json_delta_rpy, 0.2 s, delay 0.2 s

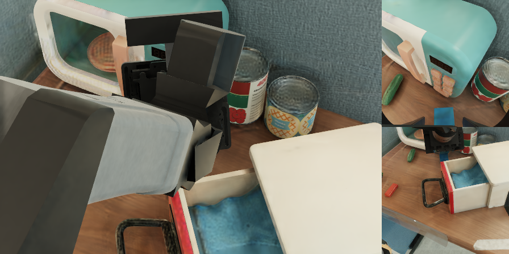R 409 75 60, 68 44 -59, 54 -84 0, 57. Camera 12 -132 603, 58 27 -77, 43 -90 0

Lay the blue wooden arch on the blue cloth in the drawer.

{"arm": {"grip": 0.76}}
